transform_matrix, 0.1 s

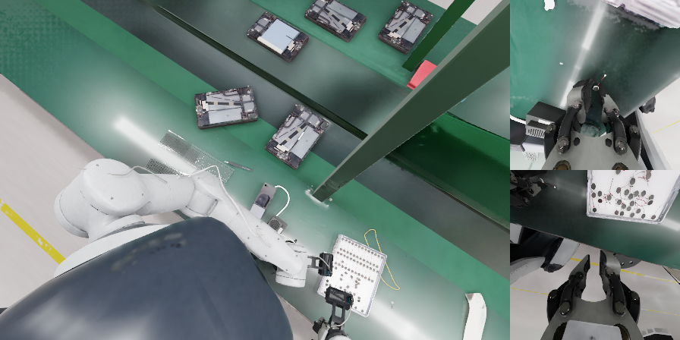R 271 -272 122, 13 11 -98, 64 -77 0, 17. L 293 -100 17, 13 -12 -98, -64 -77 1, 8. Camera 199 14 1029, 14 24 -96, 85 -52 0
right matrix: 0.756 0.640 0.134 0.271 0.630 -0.768 0.115 -0.272 0.176 -0.003 -0.984 0.122; gripper: 0.017
left matrix: 0.760 -0.637 0.128 0.293 -0.627 -0.771 -0.116 -0.100 0.172 0.008 -0.985 0.017; gripper: 0.008

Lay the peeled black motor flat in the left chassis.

right matrix: 0.756 0.640 0.135 0.271 0.630 -0.768 0.114 -0.272 0.177 -0.001 -0.984 0.122
left matrix: 0.768 -0.627 0.128 0.292 -0.613 -0.779 -0.135 -0.096 0.184 0.025 -0.983 0.043; gripper: 0.002
